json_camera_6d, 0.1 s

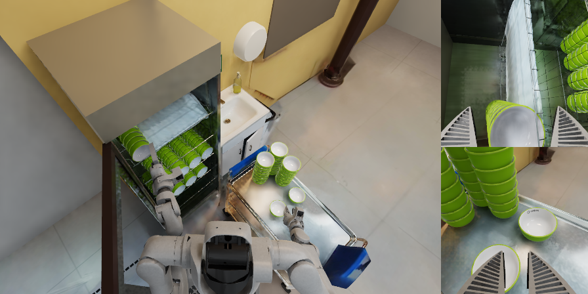R 422 379 1438, 13 -21 97, 96 28 -7, 34. L -314 35 1145, -34 -62 70, 14 71 69, 119. Camera 1568, 0 -54 -84
{"right": {"position": [0.422, 0.379, 1.438], "rotation": [0.260, -0.937, -0.235, 0.956, 0.283, -0.073], "gripper": 0.034}, "left": {"position": [-0.314, 0.035, 1.145], "rotation": [0.929, -0.335, 0.157, 0.138, 0.706, 0.695], "gripper": 0.119}}

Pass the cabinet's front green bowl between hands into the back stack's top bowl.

{"right": {"position": [0.422, 0.379, 1.438], "rotation": [0.260, -0.937, -0.235, 0.956, 0.284, -0.073], "gripper": 0.036}, "left": {"position": [-0.335, 0.027, 1.125], "rotation": [0.903, -0.360, 0.233, 0.093, 0.696, 0.712], "gripper": 0.119}}
